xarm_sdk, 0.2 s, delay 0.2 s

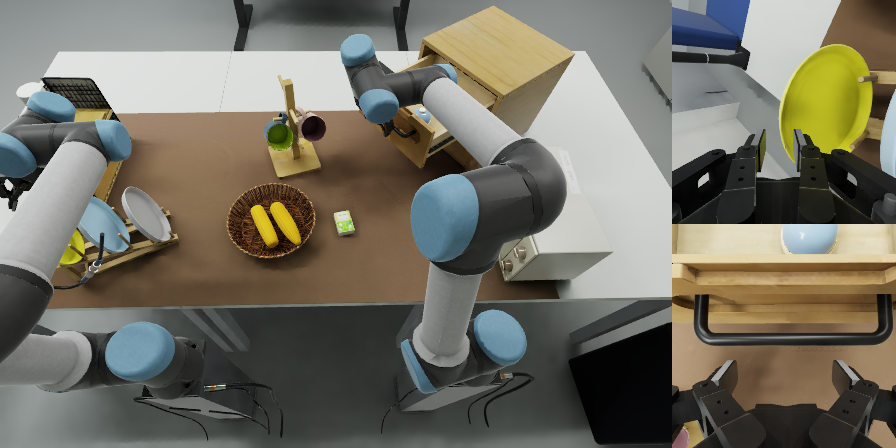R 607 -173 263, 19 -28 -94, -83 -56 0, 83. L 326 697 298, -28 60 -74, 32 -67 -67, 26. Camera -193 -9 1022, 52 -3 -85, -4 -100 1
right.set_servo_cartesian([606.7, -172.7, 263.1, -179.9, -19.7, -56.2])
right.set_gripper_position(827)
left.set_servo_cartesian([326.1, 696.7, 298.4, -138.1, 0.0, 25.1])
left.set_gripper_position(255)

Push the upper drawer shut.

right.set_servo_cartesian([625.5, -198.9, 252.1, -180.3, -19.6, -55.9])
right.set_gripper_position(832)
left.set_servo_cartesian([326.1, 696.7, 298.3, -138.1, 0.1, 25.2])
left.set_gripper_position(256)
